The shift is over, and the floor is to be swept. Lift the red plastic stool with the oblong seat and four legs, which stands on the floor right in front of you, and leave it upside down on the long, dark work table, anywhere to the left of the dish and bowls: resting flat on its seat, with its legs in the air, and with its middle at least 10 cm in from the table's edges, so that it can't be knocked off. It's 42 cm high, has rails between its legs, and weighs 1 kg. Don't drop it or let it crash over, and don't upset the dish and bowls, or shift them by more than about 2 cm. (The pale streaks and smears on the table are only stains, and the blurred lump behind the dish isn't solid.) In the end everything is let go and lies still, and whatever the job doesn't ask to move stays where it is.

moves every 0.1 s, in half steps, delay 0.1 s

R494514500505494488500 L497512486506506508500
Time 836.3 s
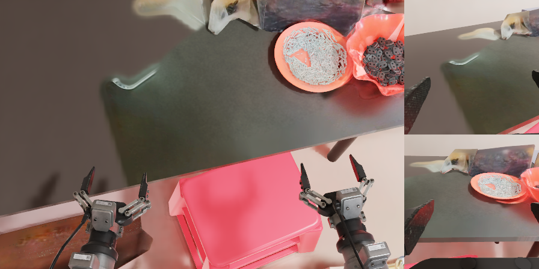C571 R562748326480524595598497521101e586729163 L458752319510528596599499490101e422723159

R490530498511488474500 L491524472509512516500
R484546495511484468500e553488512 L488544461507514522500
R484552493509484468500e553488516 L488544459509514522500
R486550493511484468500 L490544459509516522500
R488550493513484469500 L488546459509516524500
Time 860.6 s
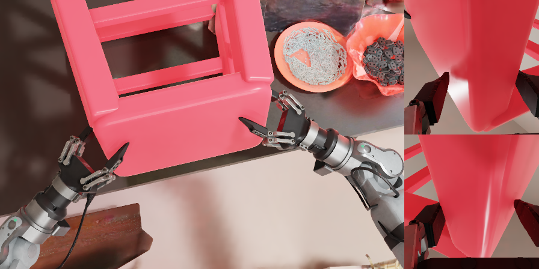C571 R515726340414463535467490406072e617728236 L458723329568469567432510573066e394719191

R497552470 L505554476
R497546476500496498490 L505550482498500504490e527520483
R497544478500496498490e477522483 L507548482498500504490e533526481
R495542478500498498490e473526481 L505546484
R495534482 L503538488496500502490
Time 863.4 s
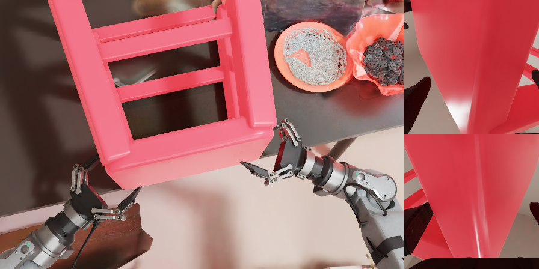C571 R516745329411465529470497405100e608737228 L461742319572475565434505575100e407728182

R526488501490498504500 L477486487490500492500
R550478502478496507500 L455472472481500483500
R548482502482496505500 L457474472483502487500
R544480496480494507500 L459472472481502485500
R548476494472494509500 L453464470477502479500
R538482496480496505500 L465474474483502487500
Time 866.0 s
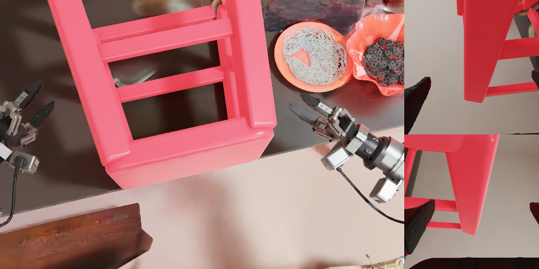C571 R537718343416489554500402481100e634713223 L428716349558499581493600506100e377695200

R485500525466500504500 L493512560471498483500
R481498527464498504500 L489504566469500481500
R483498531464498502500 L489502564467500480500
R486500533464498502500e504480542 L485500559467502482500e503508566
R490502534466498502500e502480544 L484498553469504485500
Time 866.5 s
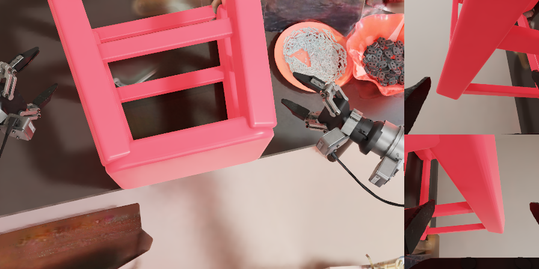C571 R534718351416504555504401513100e636708230 L426719363559513580509597477100e377697213

R496512536464496500500 L480500545467504484500
R498512538464496502500 L480500539467504484500
R498512538464496502500 L478502533469504485500
R500516538462494502500 L479504527469504485500
R504518538462494502500 L479514519467504486500
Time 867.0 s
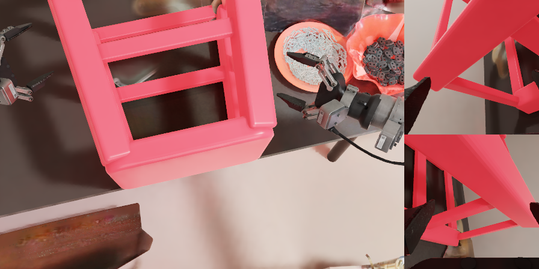C571 R532721360414520547505412546100e634705242 L423721371565527570521583448100e380698229

R506522542464494502500 L479514515469504487500
R504526540464494500500 L484520509469502487500
R504530542462496500500 L488524505466500488500
R504530540462498498500 L494530498466498490500
R504534540462498496500 L498532494468496493500
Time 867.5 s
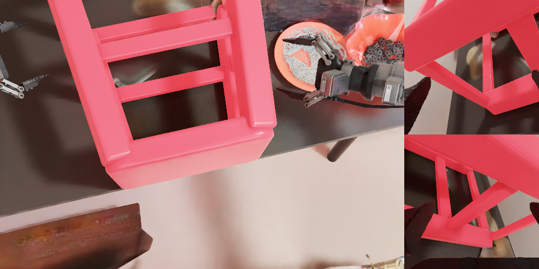C571 R532728369411533532502433575100e626705258 L420726372571539558528560425100e383698242

R500534540462500494500e449498566 L505540486468494495500
R498536540462502492500 L511544484466494496500
R492534538462504490500 L519550477466492498500
R492534538462504488500 L523550473468490499500
R490534534467504486500 L524552467472490501500
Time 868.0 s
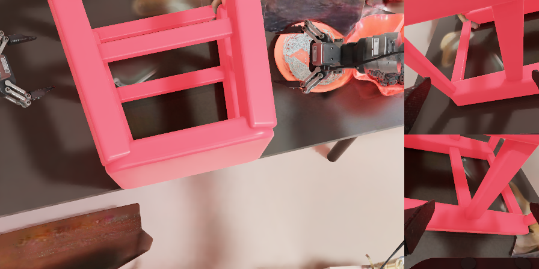C571 R531738378414548517498463593100e614703273 L422737368569553550536534413100e384698244

R495530530475506485500 L521546471478490501500
R497524524479506487500 L519538473482492501500
R495518516484504491500 L517530477486494499500
R495514512488502491500 L513524483488494499500
R498514508490502494500e485474521 L511520484490496502500e492490490
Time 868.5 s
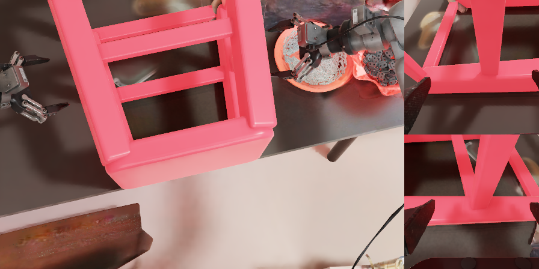C571 R529745383420560509499483599100e603698284 L426746362565561545544518412100e383698240

R496508508492502496500e489474518 L509516486494498502500e492490492
R502512508492502494500 L507514488494498502500
R498508506492502494500 L506512490494496500500
R496508506494502496500 L506512490494496500500
R498508506494502496500 L506514490494498500500
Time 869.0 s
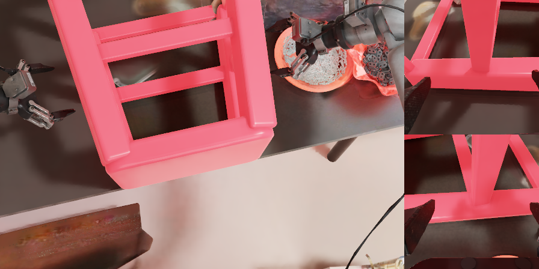C571 R528748385423564506500490600100e599694288 L428750359563564544547513413100e382697238

R500506504494502496500 L506508492
L504504496
hold
hold
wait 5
R480518503500500500471 L519520513500500500470
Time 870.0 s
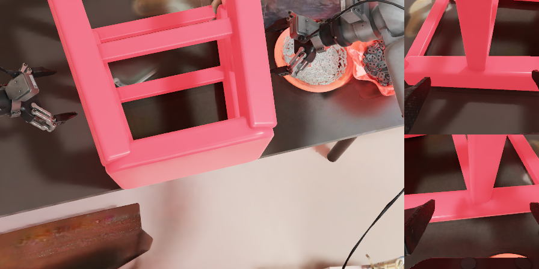C571 R528749386425566505501493600100e597693290 L428751358563565543547511413100e382698238

R462536506500500500471 L539536526500500500470
R468530503500500500478 L535530518498500500478
R474530503500500500493 L527526517500500500494
R476532507 L525526523
R468532505 L533528522
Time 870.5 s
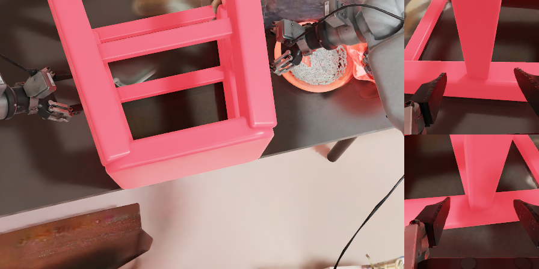C571 R521755387425566505500493600071e592694292 L435758362563565543548511413071e385701242

R482522503 L519518513
R490518504 L511512513
R488516503 L511514513
R484516501 L514514511
R486514501 L510512508
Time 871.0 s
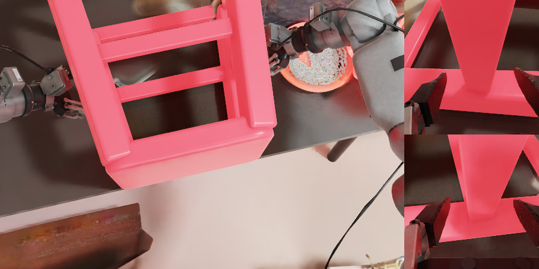C571 R516759388425566505500493600071e586695293 L441762366563565543548511413071e388704246

R490514502 L508510508
R490514502e494494504 L510510508
R490514502e494494504 L510510508
R496514502 L508510508
R496504504500502500460 L504504506500500500460
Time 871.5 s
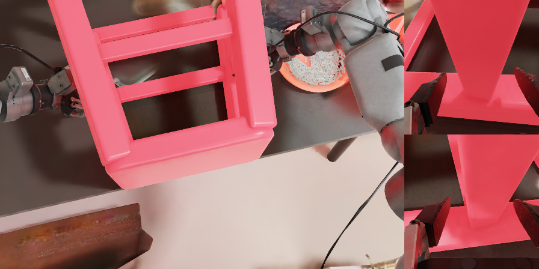C571 R513763388425566505500493600071e583695294 L444765367563565543548511413071e390706247

R498500504500502502460 L500502504500500500460
R500500502502500502460 L498500502500500500460
R500500500502500500460 L500500500500500500460
R500500500500500500464 L500500500500500502464
R498500500500500500464 L500500502500500502464
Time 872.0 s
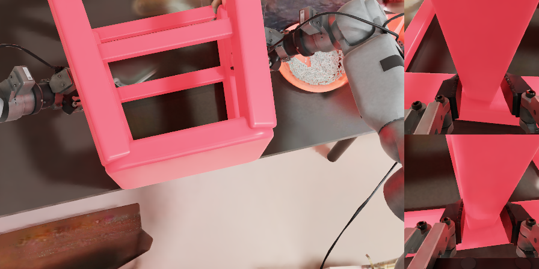C571 R512763388425566505501493600037e583695294 L444765368563565543548511413037e391706248

R500500500500500500464 L500500500500500500464
hold
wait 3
R495472518512500503490 L495470522512502503490
R492442536524502505490 L490442542524502505490
R488414549536502510490 L487414557534502508490
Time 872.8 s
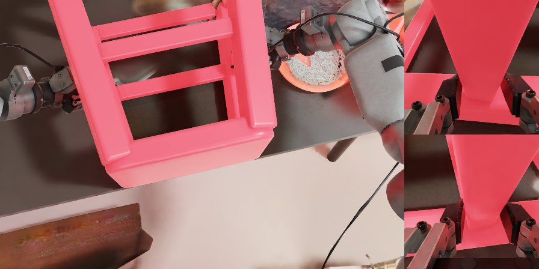C571 R512760390424565509501488599037e585695293 L443763370562564545547516413037e390706248

R484402551538500512490 L485400559538502508490
R484400547538500510490 L486398553540500508490
R484402545540500510490 L486400549540500508490
R486408537540500510490 L488408541540500508490
R487416531538500510490 L488416538540500506490
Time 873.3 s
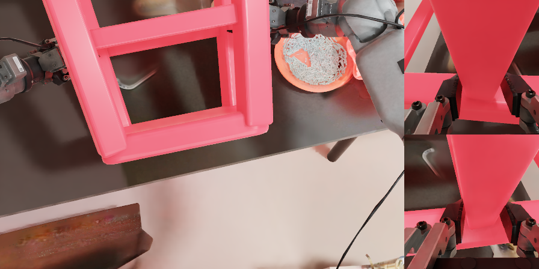C571 R510739401420553529504456590037e595694290 L440743383558551563543547423037e389703247

R487424523538500510490 L489424528540500506490
R489432518538500510490 L491428524538500506490
R492438508538500512490 L493436516538502508490e499512482
R492442502538500510490 L494440510538502506490e499514480
R494452494538500510490 L496450500538502506490
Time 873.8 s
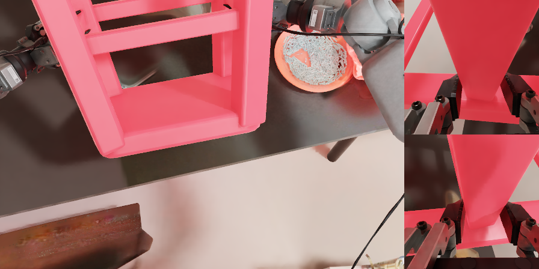C571 R508723406418534545509429570037e601696286 L438728390556531576537573443037e387704243

R497456488538500510490e521532471 L496454494540502506490
R497466480538500510490e522538467 L499464486538502506490
R497470474538500510490 L499470482538502504490
R500484466538500510490 L499482474538502504490
R500494462538500510490 L499492468538500504490
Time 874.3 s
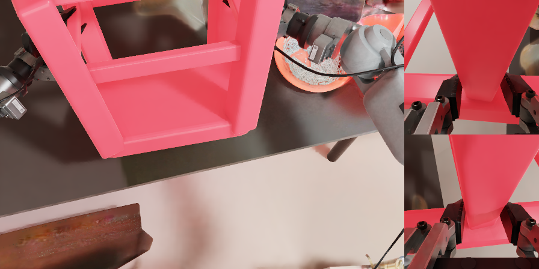C571 R508716401417512554514410542037e607704278 L437721388557507582531590470037e387708237

R502514456536500510490 L502512462538500504490
R504522458532500509490 L504520462534500504490
R501518470520500507490 L501516474520500501490
R501512478514498505490 L501510480514500499490
R501504480514498505490 L501502482514498499490
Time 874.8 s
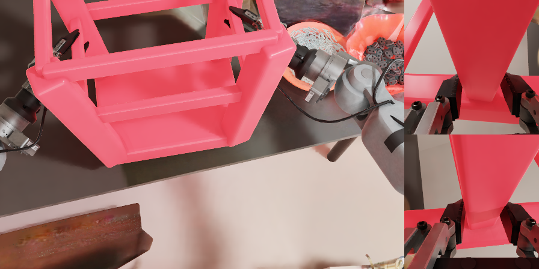C571 R509722391417493555519403517037e609711271 L438726379558489581526596495037e389714230

R501510482510500504490 L501506484512498499490e494494496
R501508486508500504490 L501502488510500498490e490486500
R500502490506500506490e504492504 L500496490508500500490
R500500490506500506490e506488506 L500494492508500500490
R500500490506498502490 L500494492508500498490
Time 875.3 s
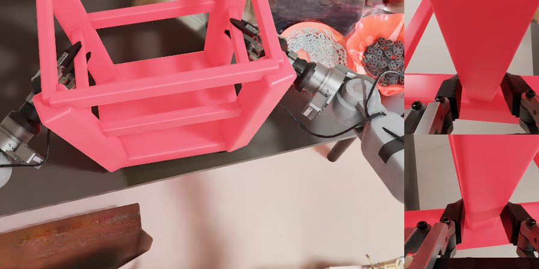C571 R509725387417487554521403510037e609713270 L439730376558483580525597502037e389714229

R500502492506500502490 L502498492508500498490
R502504492506500502490 L502500492506500498490e494488504
R500502496 L500498496e490486506
L500494500
L500494502
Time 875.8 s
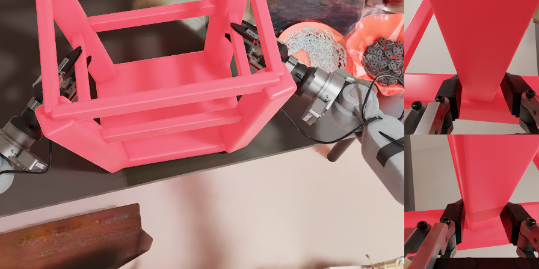C571 R510726385417484553522403506037e609713270 L439731374558480579525597506037e388713229

L500494502
L500494500
L500494500
L500494500
L500496500
L502496500
R500500500500500500527 L502496500502500500527
R500500500500500500527 L500496500502500500527
R500500500500500500523 L500498500500500500524
R502500500500500500508 L500506500498500502508
L500506500
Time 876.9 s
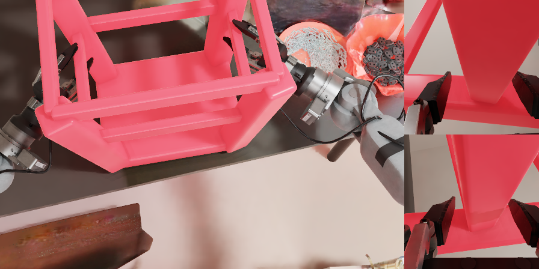C571 R509726385417483553523403506061e609713270 L439729374558479579526596507062e388713229

L498506500
L498504500
L498504502
R529498487500504500538 L477502481500496500538
R555498475500508500538 L456500460500492500538
R547498476500506498528 L464498466500494500528
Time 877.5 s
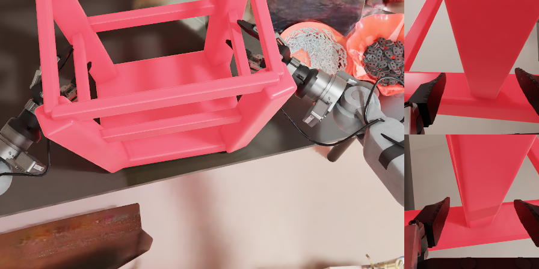C571 R513726383418484554523403505081e611713268 L436730372556479580525597508082e387711227

R539486476500504500510 L469488469500494500509
R549474474500506502500 L460476464500492498500e468450466
R547482480500506500500 L465480468e469450475
R545472480500506500500e543468472 L467476468500496500500
R553458476500508500500e552460466 L458464466500492500500
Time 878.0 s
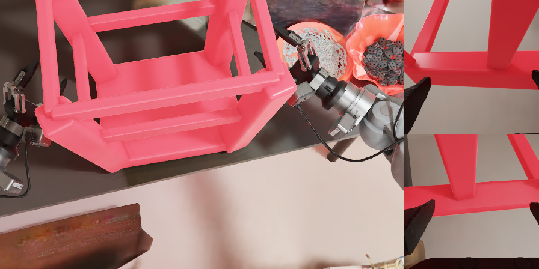C571 R526722378421484559523403504100e623709258 L425726364551479583525596509100e379701218

R565446479502508498500 L445448469500492502500
R555440481502506500500 L449440474500492500500
R529462489 L473462485
R504486494 L500490494
R494500496 L506502498
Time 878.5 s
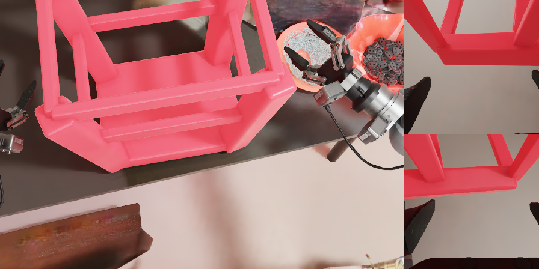C571 R539712375425483564524403502100e633700251 L414715358545479587523597511100e374688212

R496500498
hold
hold
hold
hold
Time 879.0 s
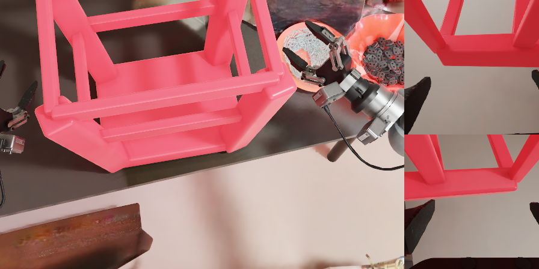C571 R538712375425483564524403502100e633700251 L414716358546479587524597511100e374688212

hold
hold
hold
hold
hold
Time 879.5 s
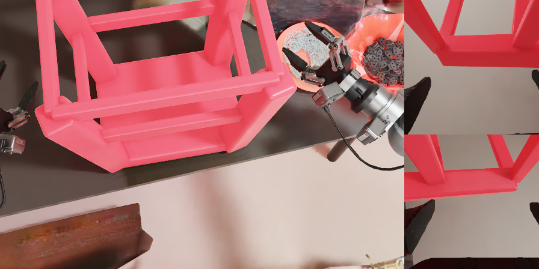C571 R538712375425483564523403502100e633700251 L415716358546479587524597511100e374688212

hold
hold
hold
hold
hold
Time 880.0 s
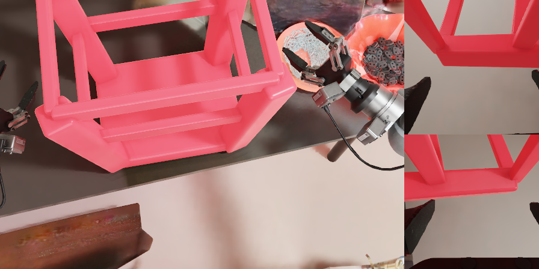C571 R538712375425483564524403502100e633700251 L415716358546479587524597511100e374688212

done
